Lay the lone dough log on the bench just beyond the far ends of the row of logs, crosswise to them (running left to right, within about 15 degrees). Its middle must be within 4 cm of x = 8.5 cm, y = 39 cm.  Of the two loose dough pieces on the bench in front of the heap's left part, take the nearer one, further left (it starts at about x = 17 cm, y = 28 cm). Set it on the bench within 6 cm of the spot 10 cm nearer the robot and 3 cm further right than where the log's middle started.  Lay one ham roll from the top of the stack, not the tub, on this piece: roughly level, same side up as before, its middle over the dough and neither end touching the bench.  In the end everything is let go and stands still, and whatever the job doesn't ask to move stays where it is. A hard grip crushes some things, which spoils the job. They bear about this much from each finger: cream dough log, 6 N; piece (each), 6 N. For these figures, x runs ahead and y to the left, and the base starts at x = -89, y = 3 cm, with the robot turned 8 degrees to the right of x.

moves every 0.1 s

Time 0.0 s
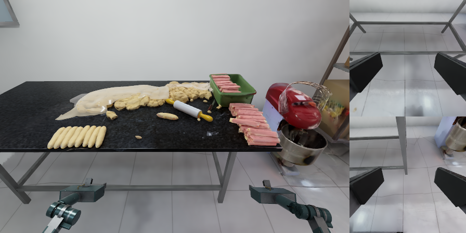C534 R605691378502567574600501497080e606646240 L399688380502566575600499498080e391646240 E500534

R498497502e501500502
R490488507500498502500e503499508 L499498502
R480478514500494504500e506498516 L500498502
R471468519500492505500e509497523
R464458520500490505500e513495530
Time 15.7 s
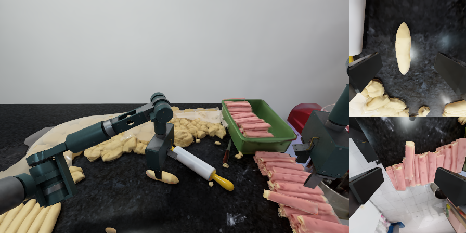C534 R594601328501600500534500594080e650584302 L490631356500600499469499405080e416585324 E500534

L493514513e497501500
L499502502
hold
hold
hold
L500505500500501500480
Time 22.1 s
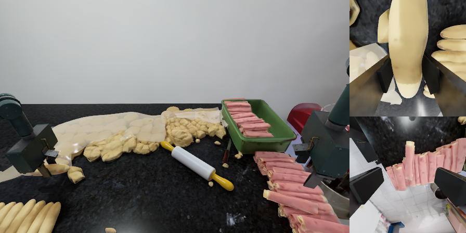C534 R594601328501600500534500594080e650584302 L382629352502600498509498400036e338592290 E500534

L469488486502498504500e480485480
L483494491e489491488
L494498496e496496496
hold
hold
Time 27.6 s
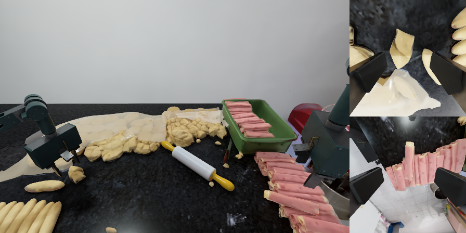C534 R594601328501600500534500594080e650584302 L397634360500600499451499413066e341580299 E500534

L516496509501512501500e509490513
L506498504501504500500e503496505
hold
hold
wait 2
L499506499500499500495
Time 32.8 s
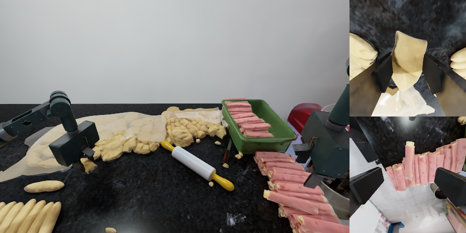C534 R594601328501600500534500594080e650584302 L417632360501600496468497405039e356586310 E500534

L543508497498488500500e530509516
L548508496499487500500e533509516
L550507494498487500500e536509516
L551505493498487500500e539508515
L553504491499486501500e540506514
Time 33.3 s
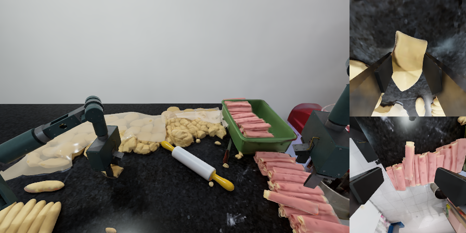C534 R594601328501600500534500594080e650584302 L443636357501600494494494400039e375591317 E500534

L554502489500485501500e541505512
L554500487500485501500e542504510
L553499485500486501500e543502509
L552498484500487501500e542501507
L549497483501487501500e541500505
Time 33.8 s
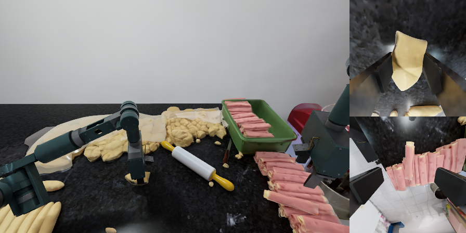C534 R594601328501600500534500594080e650584302 L471636349501600495524495403039e397593322 E500534

L546495483502487501500e539499503
L543494482501488501500e538498501
L539494482501489501500e535497500
L535494483502491501500e531496499
L531494485502492500500e527496498
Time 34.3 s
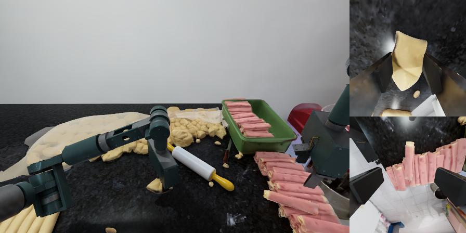C534 R594601328501600500534500594080e650584302 L490634341499600497543498410039e414592322 E500534

L526494487502493500500e522497498
L520495489501494500500e518497498
L514496492501496500500e513498498
L507498496e507499499
L503500498e502499500
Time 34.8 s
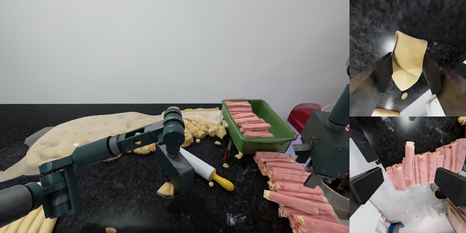C534 R594601328501600500534500594080e650584302 L500631336499600500552500414039e423590321 E500534

hold
hold
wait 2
L500505500500499500500
L500510500
L500512500e505519492
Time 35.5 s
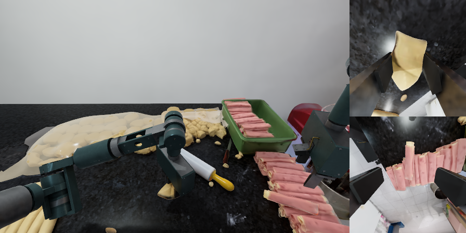C534 R594601328501600500534500594080e650584302 L500634336499600501553501415039e423592321 E500534

L500512500e506522490
L502512498
L501512499499499499500
L500512499
L499512500e505516491
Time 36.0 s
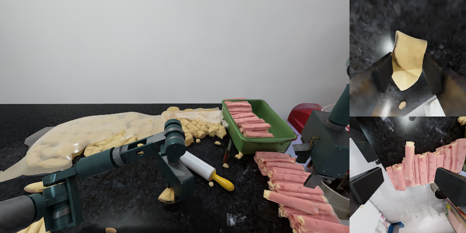C534 R594601328501600500534500594080e650584302 L500640336500600500554500416039e423599317 E500534

L500512500e507518489
L502512497
L500510499
L500509500
L500507500e505510493
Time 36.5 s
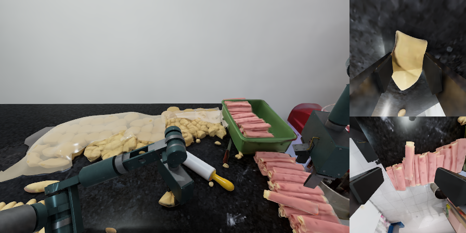C534 R594601328501600500534500594080e650584302 L500646336500600500554500416039e424604314 E500534

L500505500e506511492
L501503498499500500517
L500500499500500500517
hold
hold
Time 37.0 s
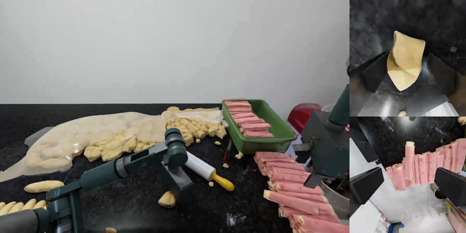C534 R594601328501600500534500594080e650584302 L500647336500600500554500416056e425607312 E500534

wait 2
L500496500
L500491500
L500489500
L501489500
L501489500
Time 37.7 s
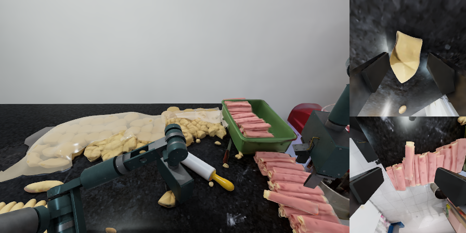C534 R594601328501600500534500594080e650584302 L500643336499600500553500415056e426605313 E500534

L500488501
L500488501
L501489500e505497500
L501493500
L501498500
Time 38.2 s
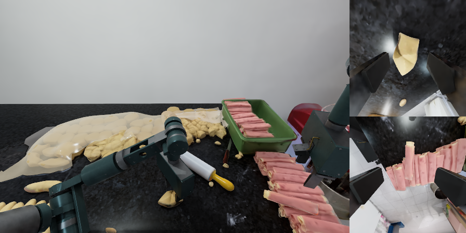C534 R594601328501600500534500594080e650584302 L500638336499600500553500415056e427603314 E500534

hold
hold
L492499503499499500500e494499502
L472497512498497501500e477498507
L447494522498493501500e456496512
L426487528498489500500e438493513
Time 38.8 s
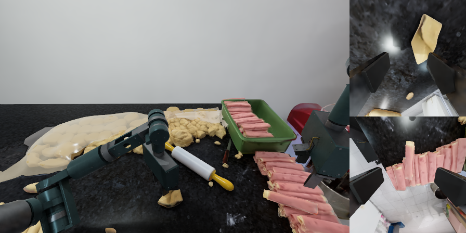C534 R594601328501600500534500594080e650584302 L484635342499600496559497419056e414602317 E500534

L413478529499488500500e427487511
L408470525501488501500e423480506
L411466518502488501500e426477500
L421466512503490500500e434476494
L438471506503493500500e449480492
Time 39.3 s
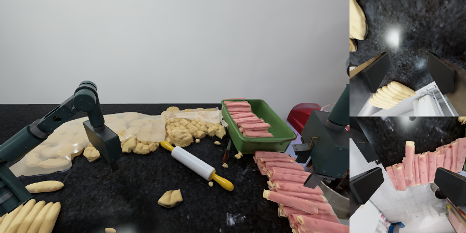C534 R594601328501600500534500594080e650584302 L439619352500600498574499433056e379592319 E500534

L463481502503495501500e471487494
L487492501e489494498
L498499500
hold
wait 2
R499515502500501500500e505506494
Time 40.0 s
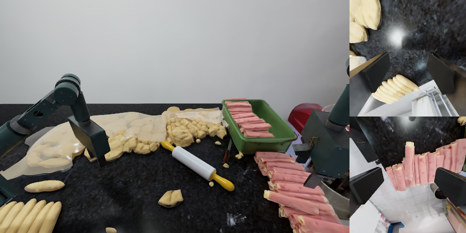C534 R593602328500600500534500594080e651585301 L433615352499600500576501435056e372589317 E500534

R499549504500503500500e516518479
R502573501499504500500e523525467
R505560496499503499500e519519472
R504526495e508507488
R501504498
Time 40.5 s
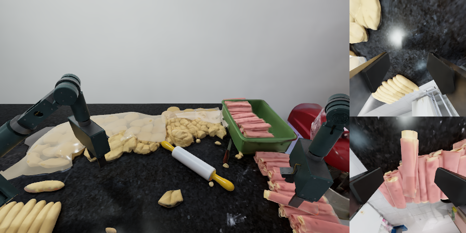C534 R594625328501600500538500592080e658593291 L433615352499600500576501435056e372589317 E500534

hold
hold
hold
R503505498500500500469
R506510497500500500469
R505507498499500500490
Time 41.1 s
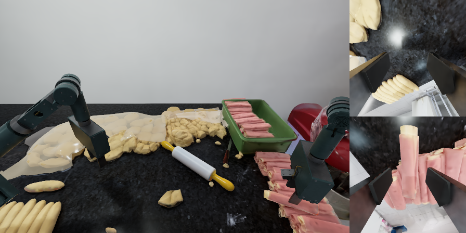C534 R595627328501600500538500592051e660593289 L433615352499600500576501435056e372589317 E500534

R505507498
R506510497e512494489
R505506497e510492493
R503506499
R500510500
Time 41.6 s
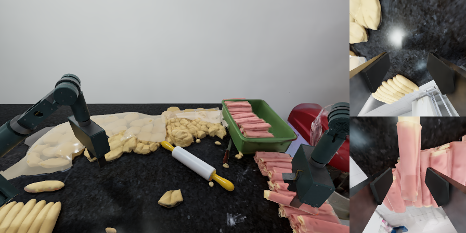C534 R597631327500600500538500592050e663592286 L433615352499600500576501435056e372589317 E500534

R500511499
R500511500
R500510500e505496495
R500509499e506494496
R502507499
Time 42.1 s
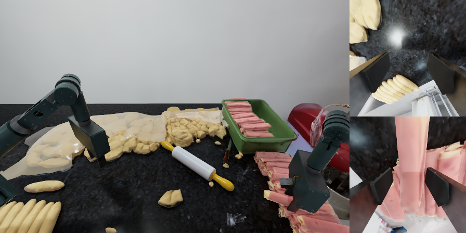C534 R597637327500600500538500593050e664592284 L433615352499600500576501435056e372589317 E500534

R501505500
R500502500500500500477
R500500499500500500477
R500500500500500500492
hold
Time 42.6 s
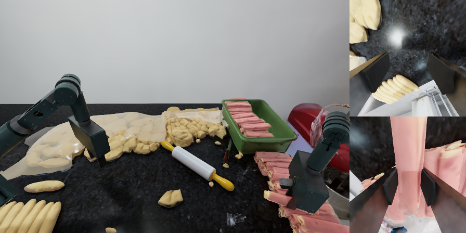C534 R597638327501600500538500592031e664591284 L433615352499600500576501435056e372589317 E500534

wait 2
R500497500500500500506
R500494500
R500492500
R500490500e503488502
R500489501e504487503
R501489501
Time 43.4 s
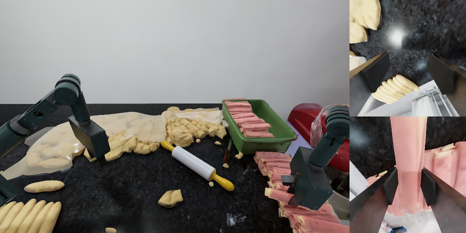C534 R597633327500600500537500593031e665588285 L433615352499600500576501435056e372589317 E500534

R500489500
R500489501
R500490501
R500490500
R500494501e503491501
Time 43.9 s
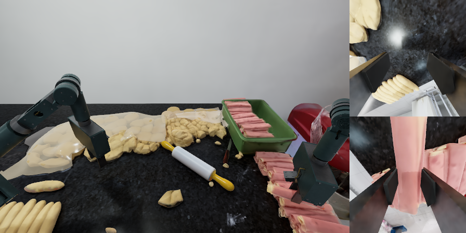C534 R597628327500600500537500593031e665586287 L433615352499600500576501435056e372589317 E500534

R500498501e503493499
hold
hold
hold
R496500502e498501502
R485501506499498503500e492503509
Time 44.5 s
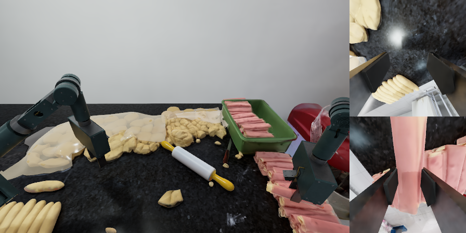C534 R595627328500600500537500593031e663584289 L433615352499600500576501435056e372589317 E500534

R471502511498495505500e483505517
R457501516498493506500e473505527
R444501518497491506500e463504533
R434501517497490506500e454501537
R425500515498488506500e446498538
